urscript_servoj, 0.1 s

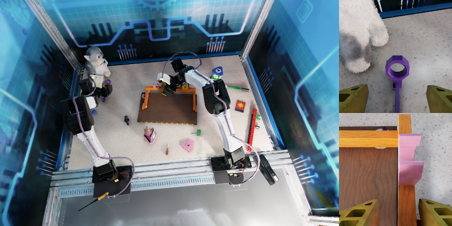R joints 23 139 112 -37 -37 -50, 471 12 53, 8 70 -71, 99 -12 -1, 37. L joints 14 119 64 22 23 14, 531 368 64, 84 -20 -50, -23 -97 0, 56. Camera -185 9 982, 46 -2 -89, -9 -100 -2
servoj([0.4078, 2.4304, 1.9610, -0.6410, -0.6532, -0.8710]) # right
rq_move(154) # right
servoj([0.2457, 2.0748, 1.1207, 0.3786, 0.4091, 0.2496]) # left
rq_move(102) # left

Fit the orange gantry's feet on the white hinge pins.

servoj([0.4098, 2.4296, 1.9689, -0.6279, -0.6286, -0.8445]) # right
rq_move(152) # right
rq_move(101) # left
